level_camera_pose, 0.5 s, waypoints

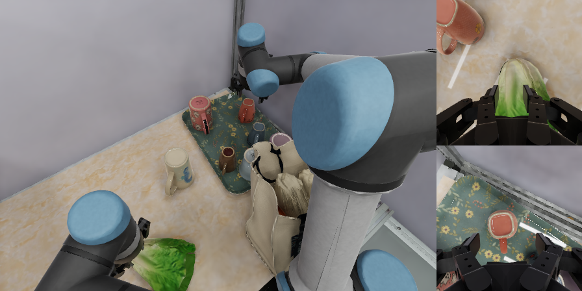R 119 616 676, 11 97 22, 89 0 -45, 75. L -205 613 125, -12 99 2, 43 3 90, 34. Camera 757, 0 81 59, 100 0 0
R530654419511597522589500455075 L449653281488599502543503590034

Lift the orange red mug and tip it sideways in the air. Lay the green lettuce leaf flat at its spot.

R530660424512597523588500453075 L486661291476597503518502598034
